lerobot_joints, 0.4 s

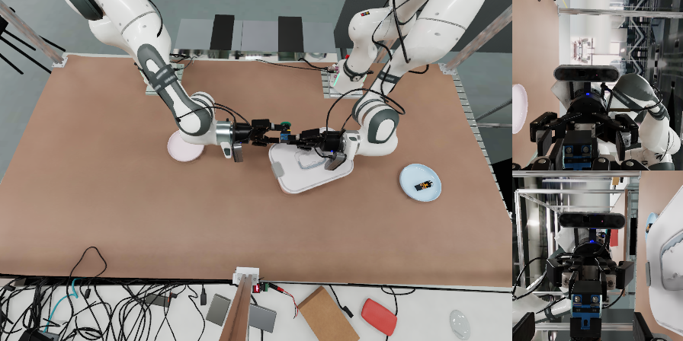R joints 34 30 9 -105 119 120 -56, 477 113 299, 1 100 -1, -1 -1 -100, 89. L joints 9 20 -22 -126 -94 102 53, 497 147 297, -4 -100 -2, 3 -2 100, 29. Camera 835 27 933, -33 0 -95, -2 100 0
{"right_j1.pos": 33.6, "right_j2.pos": 30.1, "right_j3.pos": 8.6, "right_j4.pos": -105.3, "right_j5.pos": 119.2, "right_j6.pos": 120.5, "right_j7.pos": -55.6, "right_grip.pos": 100, "left_j1.pos": 9.3, "left_j2.pos": 19.8, "left_j3.pos": -22.0, "left_j4.pos": -125.9, "left_j5.pos": -93.8, "left_j6.pos": 101.9, "left_j7.pos": 53.5, "left_grip.pos": 32}

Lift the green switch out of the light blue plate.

{"right_j1.pos": 33.6, "right_j2.pos": 30.1, "right_j3.pos": 8.6, "right_j4.pos": -105.3, "right_j5.pos": 119.2, "right_j6.pos": 120.5, "right_j7.pos": -55.6, "right_grip.pos": 100, "left_j1.pos": 9.3, "left_j2.pos": 19.9, "left_j3.pos": -22.6, "left_j4.pos": -125.4, "left_j5.pos": -96.3, "left_j6.pos": 102.5, "left_j7.pos": 54.7, "left_grip.pos": 0}
